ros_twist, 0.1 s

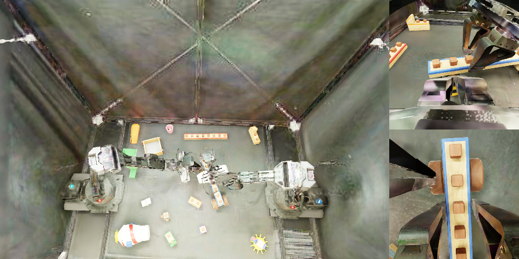R 112 -72 65, 39 13 -91, 36 -93 3, 31. L 135 -22 63, 12 -87 -47, -99 -14 1, 0. Camera -219 11 1244, 44 0 -90, 3 -100 2

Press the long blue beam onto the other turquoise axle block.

right_twist: {linear: {x: -0.003, y: 0.000, z: -0.006}, angular: {x: 0.00, y: 0.00, z: 0.00}}
right_gripper: {position: 0.000}
left_twist: {linear: {x: 0.000, y: 0.000, z: 0.000}, angular: {x: 0.00, y: 0.00, z: 0.00}}
left_gripper: {position: 0.000}
